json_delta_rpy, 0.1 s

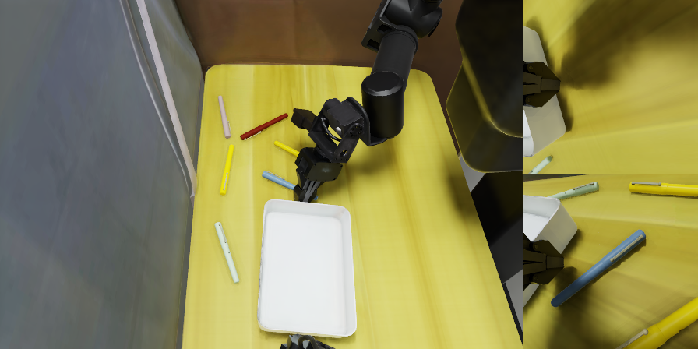R 288 7 32, 35 38 -86, -86 -24 -45, 0. L 315 306 33, 3 -49 -87, 91 -35 23, 0. Camera 384 476 854, -1 -55 -84, -100 3 0

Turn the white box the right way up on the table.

{"right": {"position": {"x": -1.3, "y": -2.9, "z": 10.7}, "rotation": {"roll": -0.1, "pitch": 0.2, "yaw": 0.0}}, "left": {"position": {"x": -0.2, "y": 1.8, "z": 10.8}, "rotation": {"roll": 0.0, "pitch": 0.1, "yaw": 0.0}}}
